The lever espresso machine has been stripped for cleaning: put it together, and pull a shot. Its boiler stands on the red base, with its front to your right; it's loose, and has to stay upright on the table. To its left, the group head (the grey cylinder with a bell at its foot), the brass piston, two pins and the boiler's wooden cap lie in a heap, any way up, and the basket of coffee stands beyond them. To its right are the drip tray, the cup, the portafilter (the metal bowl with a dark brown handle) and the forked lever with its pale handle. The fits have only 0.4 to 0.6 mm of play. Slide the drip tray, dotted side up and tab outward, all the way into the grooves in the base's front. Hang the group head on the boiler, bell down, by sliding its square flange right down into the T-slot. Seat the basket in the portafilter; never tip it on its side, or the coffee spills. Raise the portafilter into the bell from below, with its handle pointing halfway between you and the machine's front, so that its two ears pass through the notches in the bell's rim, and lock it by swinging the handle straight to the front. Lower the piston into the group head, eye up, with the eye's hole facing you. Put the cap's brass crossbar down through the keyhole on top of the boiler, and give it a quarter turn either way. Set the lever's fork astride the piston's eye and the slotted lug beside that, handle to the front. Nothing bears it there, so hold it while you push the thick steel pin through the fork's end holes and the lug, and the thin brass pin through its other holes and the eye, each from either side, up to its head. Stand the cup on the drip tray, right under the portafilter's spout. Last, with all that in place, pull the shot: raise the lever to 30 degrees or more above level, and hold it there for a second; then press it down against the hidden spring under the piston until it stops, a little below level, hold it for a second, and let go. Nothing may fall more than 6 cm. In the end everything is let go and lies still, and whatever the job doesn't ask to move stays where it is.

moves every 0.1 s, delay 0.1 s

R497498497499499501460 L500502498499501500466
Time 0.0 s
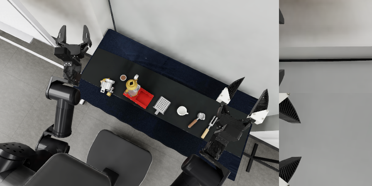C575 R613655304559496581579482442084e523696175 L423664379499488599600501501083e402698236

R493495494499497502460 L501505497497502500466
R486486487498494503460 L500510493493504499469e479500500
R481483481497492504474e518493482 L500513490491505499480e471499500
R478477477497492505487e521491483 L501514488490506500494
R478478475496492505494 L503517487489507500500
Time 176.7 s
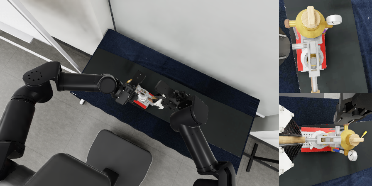C575 R520743305466591523555499584018e560659204 L490743310513597521580501441000e403652294

L503499504
L504499505
L504499505
L504498505
L503498505
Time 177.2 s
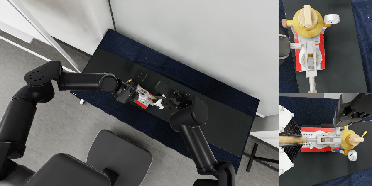C575 R520743305466591523555499583018e560659204 L491743311513597520581501441000e404652294

L503499504
L502499503
L501499502
L501498502
L501499502
hold
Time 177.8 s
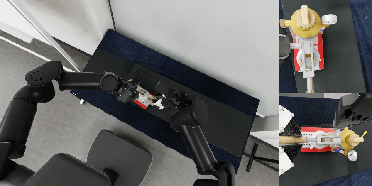C575 R520743305466591523555499583018e560659204 L491743313513597520580501441000e405651294

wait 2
L500497500500500500524
L499494499500500500524
L497488497500500500521
L496485494499500500509
L491483494498500498500
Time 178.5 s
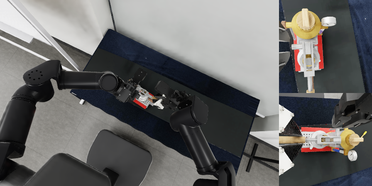C575 R520743305466591523555499583018e560659204 L491740312513597520580502441021e403650295

L485481496498501497500
L475486504497502494500
L470490507496503492500
L476496508497501495500
L480502508498503496500
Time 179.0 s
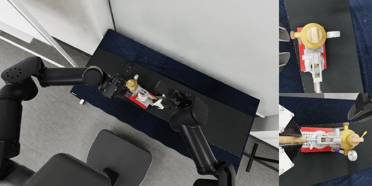C575 R520743305466591523555499583018e560659204 L480733314522596516579492439022e388646295

L476507510498505495500
L465510517499504496500e468501492
L468514514500506497500e475503492
L471519513500508498500
L470521513501509499500
